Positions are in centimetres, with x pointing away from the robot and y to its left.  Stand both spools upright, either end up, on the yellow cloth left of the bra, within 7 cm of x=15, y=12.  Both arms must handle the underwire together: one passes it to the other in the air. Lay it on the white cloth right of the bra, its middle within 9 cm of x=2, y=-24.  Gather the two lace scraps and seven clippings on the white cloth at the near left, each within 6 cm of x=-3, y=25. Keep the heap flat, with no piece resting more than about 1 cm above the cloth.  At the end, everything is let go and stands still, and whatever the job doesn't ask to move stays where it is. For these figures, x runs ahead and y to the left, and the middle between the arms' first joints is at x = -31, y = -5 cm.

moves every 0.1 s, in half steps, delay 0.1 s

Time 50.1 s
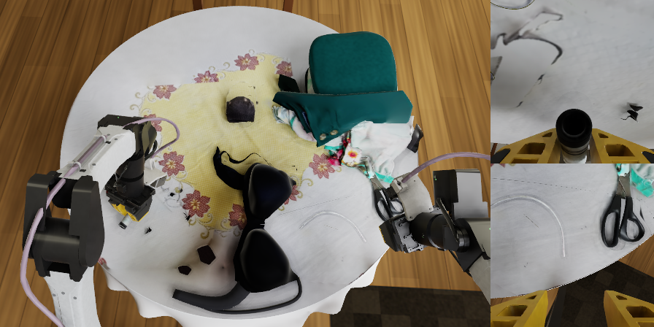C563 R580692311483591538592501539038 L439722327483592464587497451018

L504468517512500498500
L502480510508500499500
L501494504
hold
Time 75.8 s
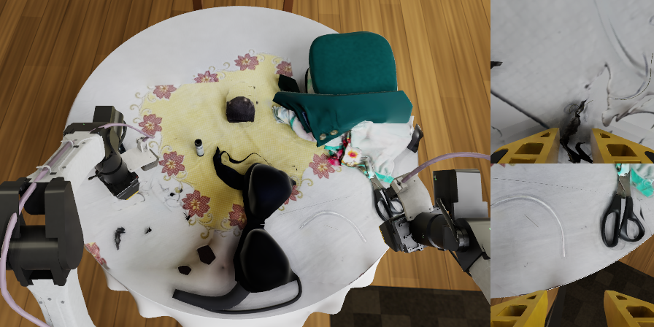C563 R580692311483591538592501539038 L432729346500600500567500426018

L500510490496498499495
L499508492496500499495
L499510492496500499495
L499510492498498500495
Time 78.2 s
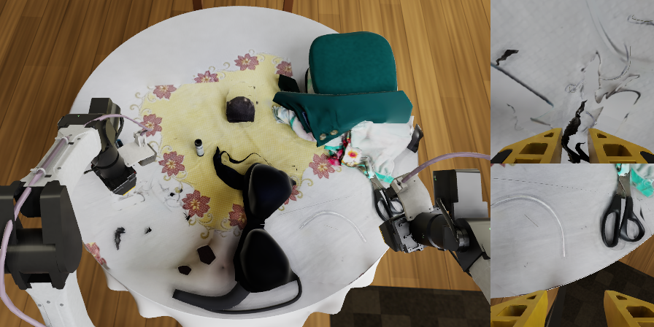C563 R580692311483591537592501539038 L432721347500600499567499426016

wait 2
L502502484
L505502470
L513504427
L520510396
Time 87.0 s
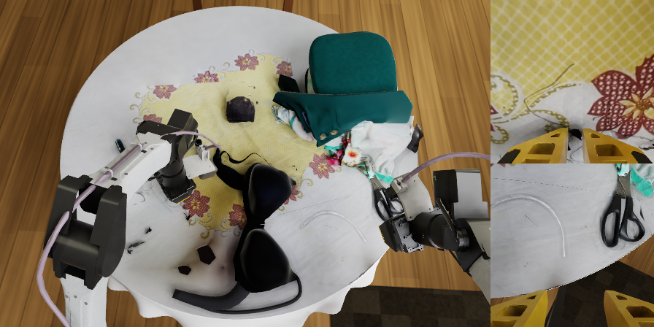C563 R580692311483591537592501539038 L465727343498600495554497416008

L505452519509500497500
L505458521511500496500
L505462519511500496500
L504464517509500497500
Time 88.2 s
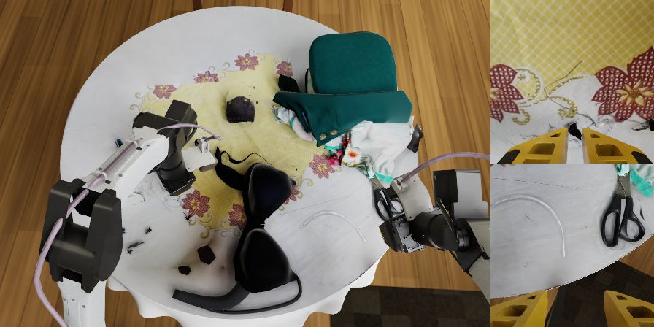C563 R580692311483591537592501539038 L465721345500600500554500416008

hold
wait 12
L488502488498506500500
L475504476498510500500
L439504446498524500500
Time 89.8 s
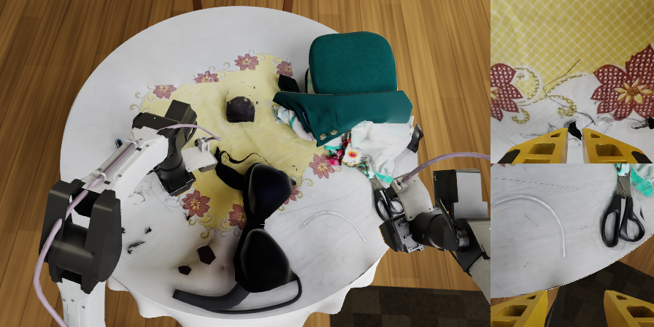C563 R580692311483591537592501539038 L464722342500600498550498413008

L409502431500536500500
L391498421500544500500
L392500423502548500500
L416514439502544500500
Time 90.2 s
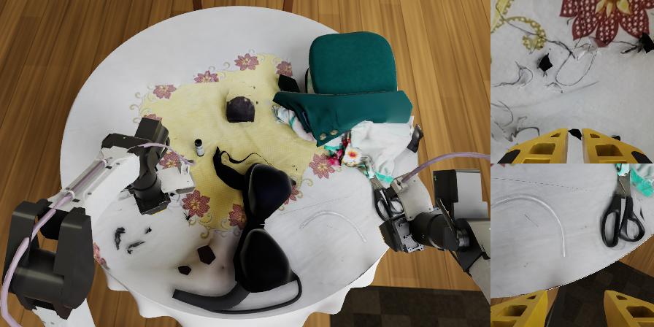C563 R580692311483591537592501539038 L447721329500600499534499406008

L439528452500538502500
L466538472498526502500
L482540483496516501500
L489532492498508502500
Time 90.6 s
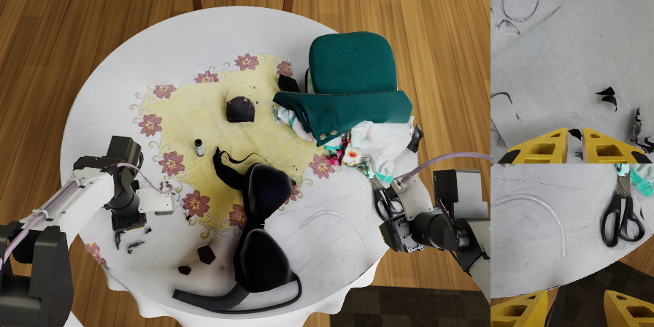C563 R580692311483591537592501539038 L442724325500600500522500403008

L491530495
L491528491
L491528493494498501500
L491526491494498501512
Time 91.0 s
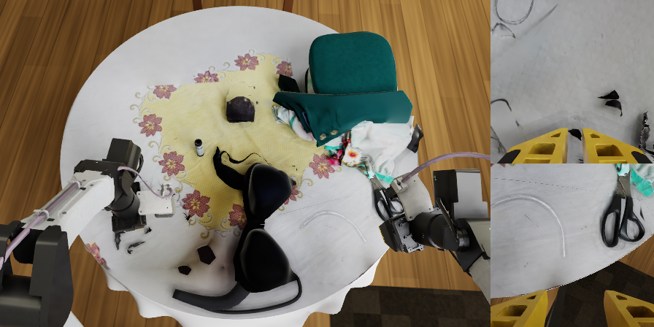C563 R580692311483591537592501539038 L442725325501600502520501402010

L491526491494498501512
L491526491494498501508
L491524491492498501500
L491524491492498501500
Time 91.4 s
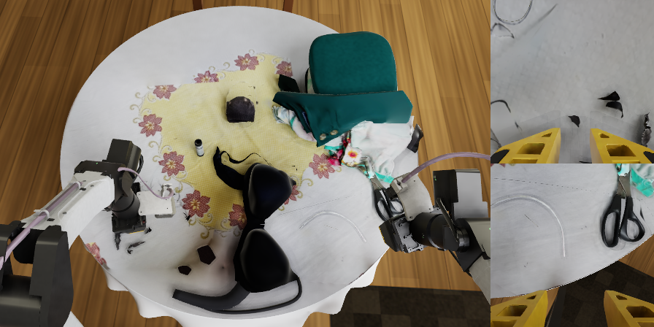C563 R580692311483591537592501539038 L442725325501600502520502402019

L491522491494498501500
L493522491494498501500
L497516491494498501500
L499510496
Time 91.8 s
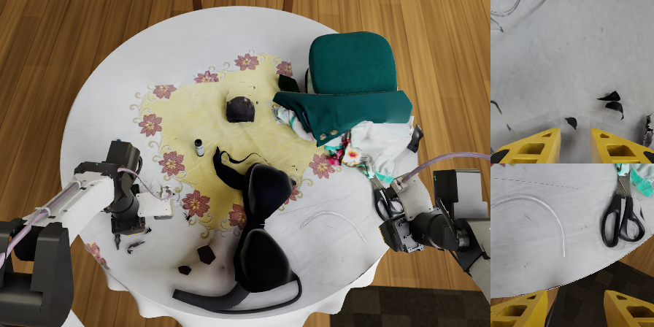C563 R580692311483591537592501539038 L441728324500600499521499402019

hold
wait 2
L501494506
L500486510
L504474517
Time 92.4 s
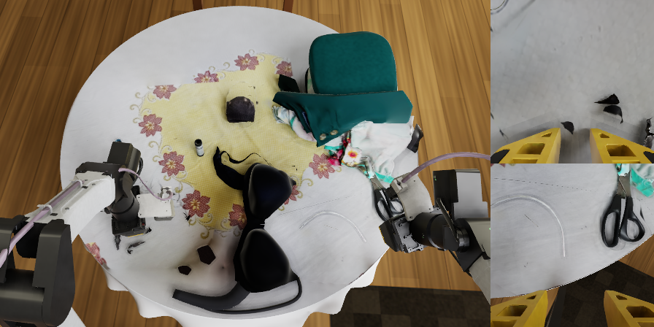C563 R580692311483591537592501539038 L441728324500600498521498402019

L504462527
L516450539506504501500
L530446545506508501500
L559456564506522501500
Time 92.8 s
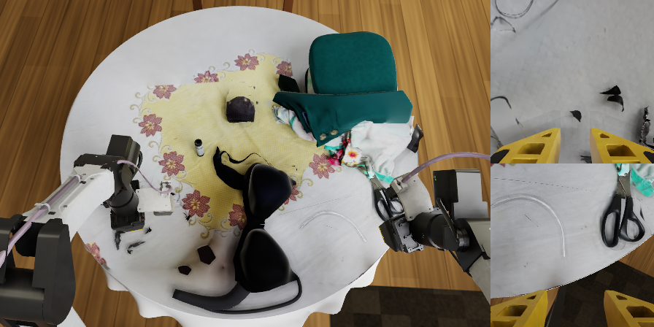C563 R580692311483591537592501539038 L443722329500600498520498402019

L585470578504534501500
L592482575504538501500
L581486563504536501500
L558486545504528501500
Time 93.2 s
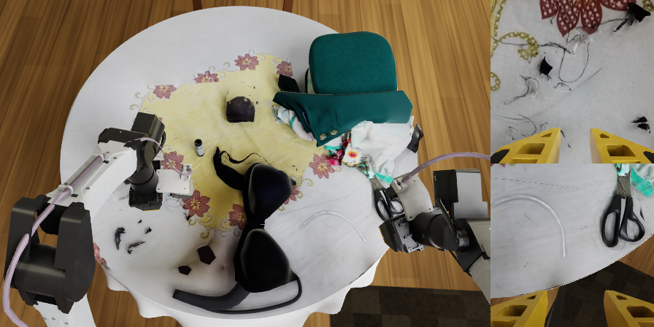C563 R580692311483591537592501539038 L455721338500600498505498400019

L541484535504520501500
L525486520502514500500
L518488513502510500500
L515488508502508500500
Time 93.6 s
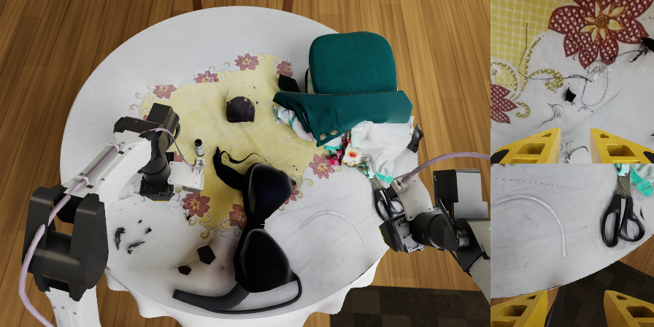C563 R580692311483591537592501539038 L458720342500600498499498400019

L513488506502506500500
L515488506504506501500
L511492506
L506494503
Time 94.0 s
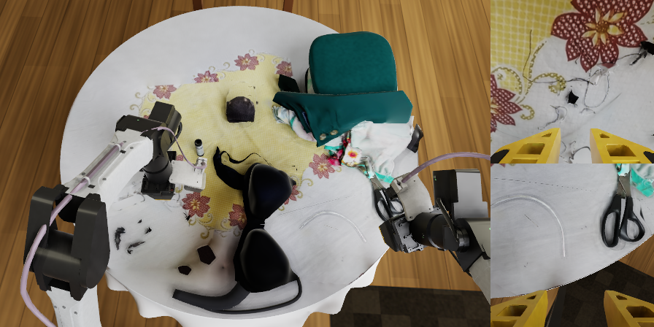C563 R580692311483591537592501539038 L460719342500600499496499400019

L501496504
L499496504
hold
hold
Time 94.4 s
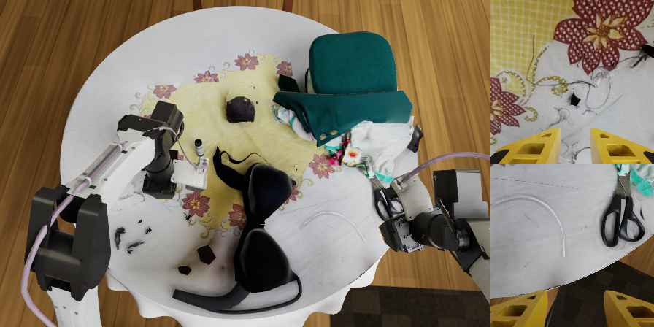C563 R580692311483591537592501539038 L460719343500600499496499400019

hold
L500510498
L500522498
L501536492
L500548488
L497554481492500501500
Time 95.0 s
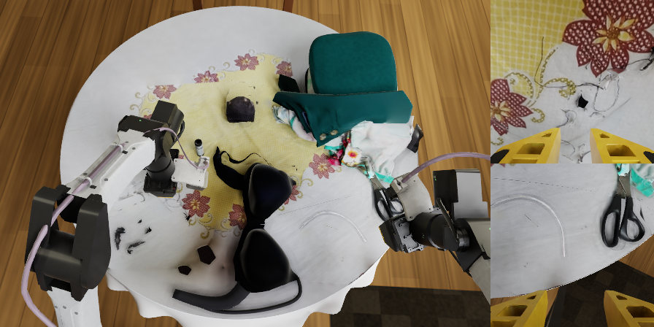C563 R580692311483591537592501539038 L461721344500600502495502400019

L495554481492498501500
L495546483494498501500
L495540483494498501500
L495532483494498501500
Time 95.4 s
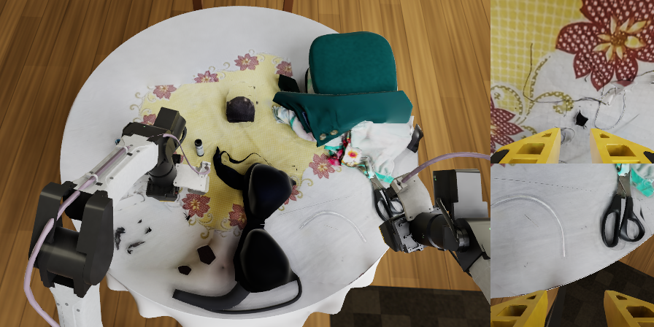C563 R580692311483591537592501539038 L460726344500600501495501400019

L495528483494498501500
L496526483494498501500
L496526485494498501500
L496526485494498501500
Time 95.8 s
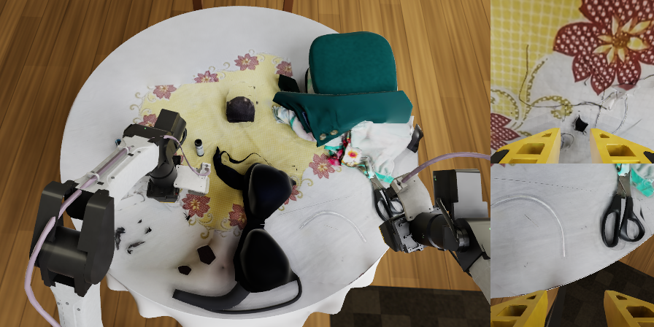C563 R580692311483591537592501539038 L460727344500600501495501400019

L496524485494498501500
L496522485494498501495
L496520485496498501495
L496520485496498501495
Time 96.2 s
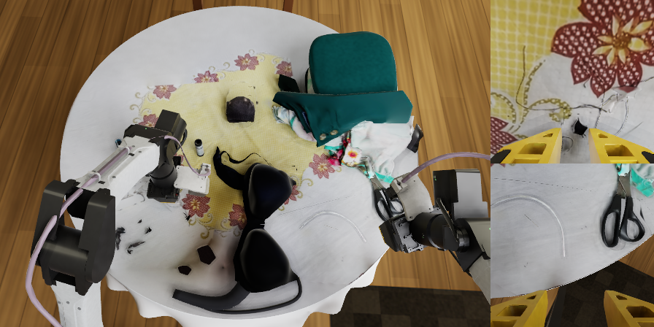C563 R580692311483591537592501539038 L460728343500600501495501400015

L496516487496500501495
L496514487496500501495
L498512490496498499495
L497512491496498499495
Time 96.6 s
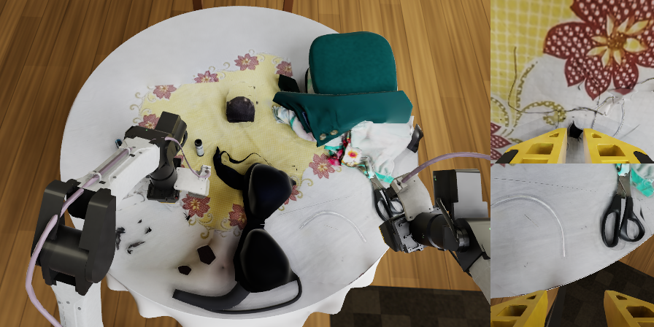C563 R580692311483591537592501539038 L460728343499600500495500400009

L497512493
L497512493
L497514491
L497514491
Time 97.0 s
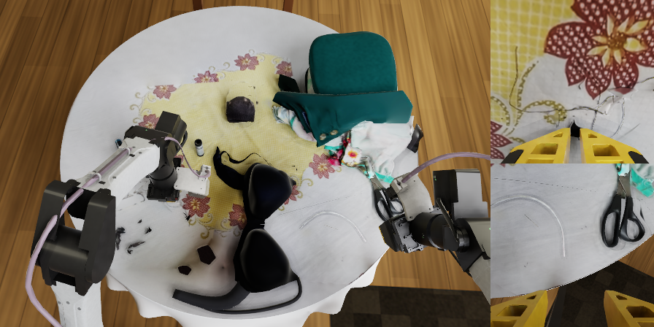C563 R580692311483591537592501539038 L460728343499600500495500400005

L497514491
L497514491
L499508494496498499508
L499502496
L499494496
L500486498
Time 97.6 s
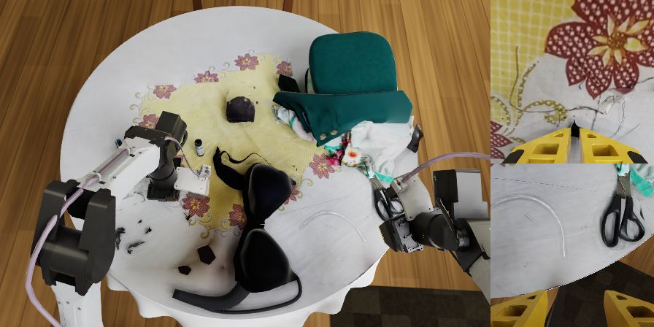C563 R580692311483591537592501539038 L460728343499600500495500400004

L500476500
L502466502
L503460509
L504456513507498497500
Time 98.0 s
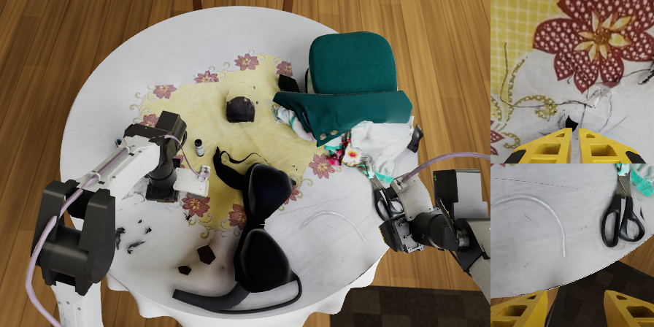C563 R580692311483591537592501539038 L460726341498600497495497400003

L504464513507498497500
L504468513507498497500
L504470513507500497500
L504470513507498497500
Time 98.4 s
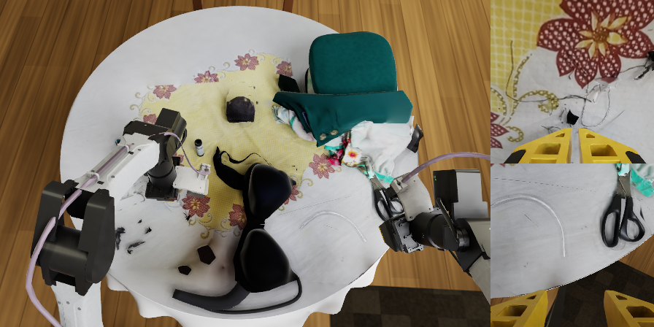C563 R580692311483591537592501539038 L460725341498600496495496400003

L502472510507498497500
L504474511507498497500
L503476509507500497500
L503478509507500497500
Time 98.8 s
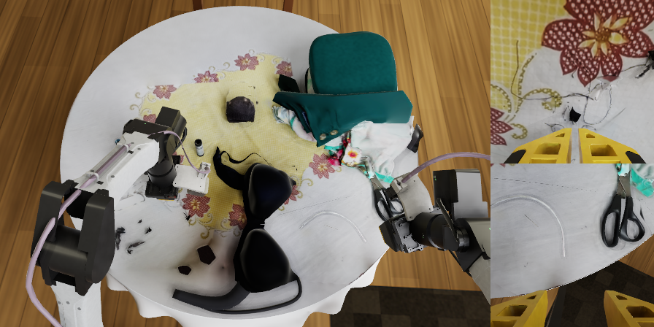C563 R580692311483591537592501539038 L460724342499600497495497400003

L501482506
L501486504
L500492502
hold
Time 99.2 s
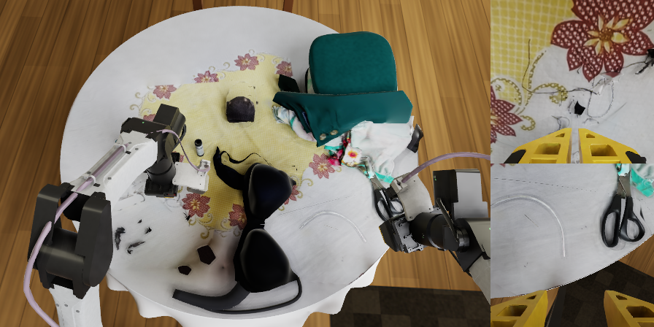C563 R580692311483591537592501539038 L460721343499600499495499400003

hold
hold
L499508496498528500520
L497516491498556500520
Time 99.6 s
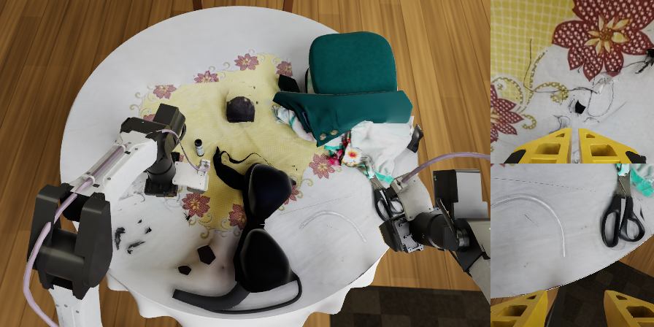C563 R580692311483591537592501539038 L460721343499600499490499401017

L496524489498568500510
L495530483498568500500
L495538483496548501500
L496538483496530501500
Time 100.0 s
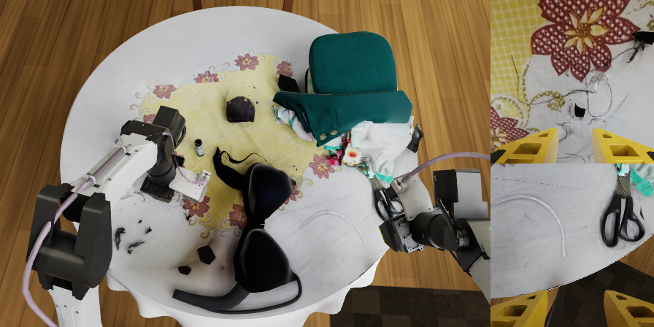C563 R580692311483591537592501539038 L460724343500600501463501407022

L496538485496516501500
L496538483494508501500
L495536483492504501500
L496534483492504501500
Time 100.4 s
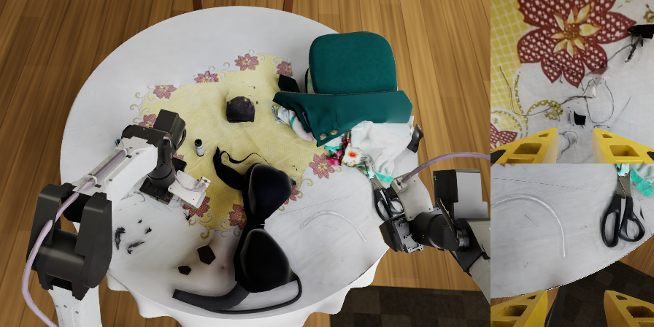C563 R580692311483591537592501539038 L461725343500600502459502409022

L496534483491502503500
L495536481491502503500
L495536481491502503500
L493536481491502503500
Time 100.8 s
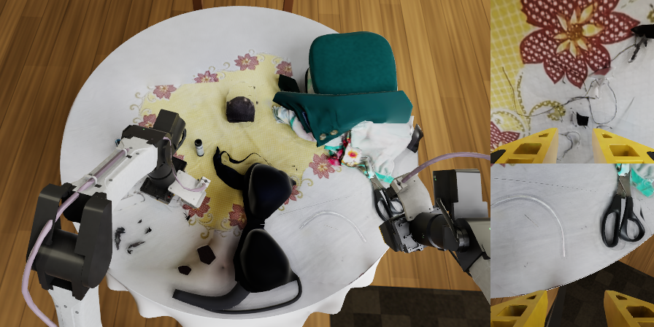C563 R580692311483591537592501539038 L461726343501600502459503409022

L493534481491502503495
L493534481491502503495
L495532481491502503495
L495532483491502503495
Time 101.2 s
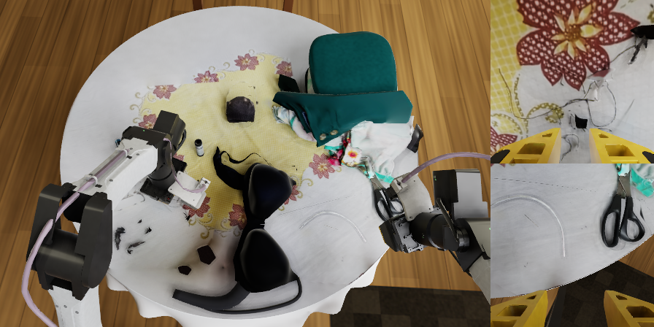C563 R580692311483591537592501539038 L460727342500600502459502409016

L496526485491502503495
L496522489493502503495
L497520491494500501495
L497516493496500501495
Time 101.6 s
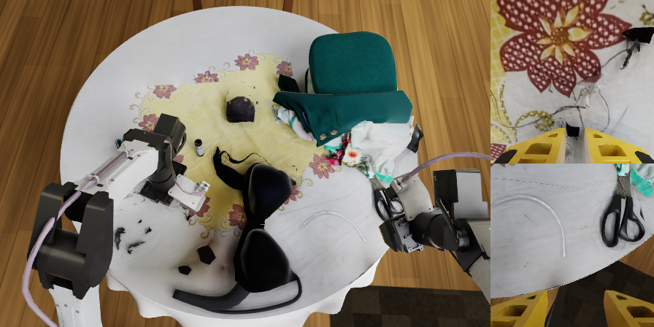C563 R580692311483591537592501539038 L460728342500600501458501409009

L497512491
L497512491
L497512491
L497512491
L499506494
L499500496
L500492498
L500486500
